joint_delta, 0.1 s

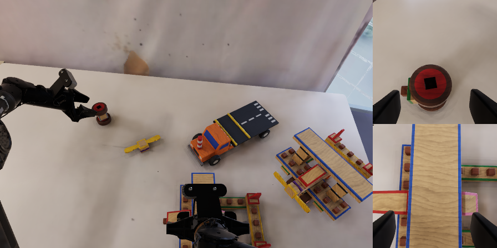R joints 75 83 -51 -33 53 83, 182 -56 148, 49 6 -87, 14 -99 1, 71. L joints 25 131 -101 -53 63 100, 512 366 105, 46 -54 -71, -77 -64 -1, 69. Camera 2 -36 733, 60 8 -79, 13 -99 0

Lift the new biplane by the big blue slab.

R480515514488465511499 L500500500500500500501
